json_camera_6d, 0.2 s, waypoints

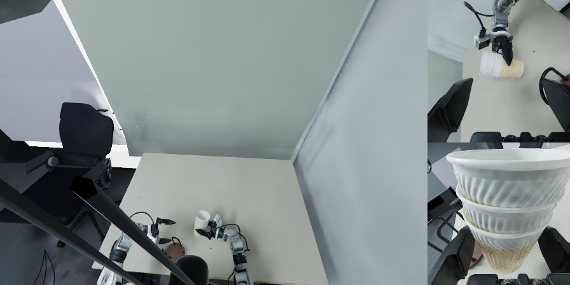R -69 440 972, -93 -18 33, 37 -24 90, 64. L -194 411 847, 89 20 41, -26 96 8, 81. Camera 1106, 1 -71 -71
{"right": {"position": [-0.069, 0.440, 0.972], "rotation": [0.082, -0.954, -0.289, 0.367, -0.241, 0.899], "gripper": 0.064}, "left": {"position": [-0.194, 0.411, 0.847], "rotation": [0.384, 0.175, -0.907, -0.258, 0.963, 0.076], "gripper": 0.081}}

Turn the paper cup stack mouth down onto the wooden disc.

{"right": {"position": [-0.066, 0.445, 0.951], "rotation": [0.133, -0.983, -0.127, 0.234, -0.094, 0.968], "gripper": 0.062}, "left": {"position": [-0.168, 0.409, 0.851], "rotation": [0.309, 0.355, -0.882, -0.336, 0.909, 0.247], "gripper": 0.082}}
